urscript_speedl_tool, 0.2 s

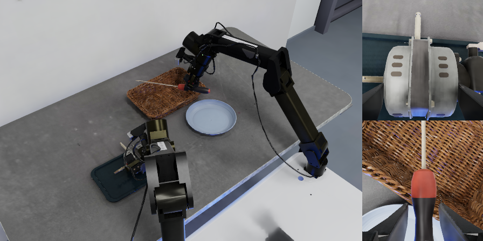R 27 874 1077, -35 93 11, 29 0 96, 30. L -135 918 763, -42 76 50, 75 -1 66, 71. Camera 996, 0 70 71, 100 0 0

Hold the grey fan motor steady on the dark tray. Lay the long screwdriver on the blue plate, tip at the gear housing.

speedl(in_tool([-0.054, -0.032, -0.018, 0.15, 0.05, -0.35]), a=5) # right
rq_move(213) # right
speedl(in_tool([0.000, 0.000, 0.000, 0.00, 0.00, 0.00]), a=5) # left
rq_move(95) # left
